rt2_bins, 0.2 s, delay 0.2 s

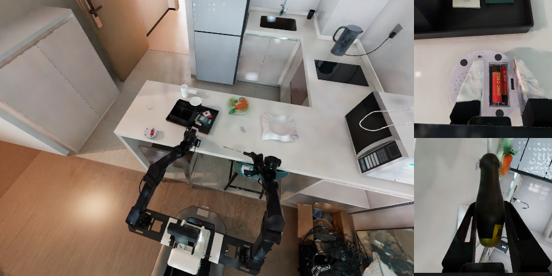R 507 -226 145, 77 45 -46, 33 33 88, 28. L 582 158 69, 85 -5 -53, -11 -99 -9, 31. Camera 26 -81 1023, 51 14 -85, 28 -96 0

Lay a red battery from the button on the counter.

0 128 128 128 128 128 128 255 128 128 123 128 128 128 178
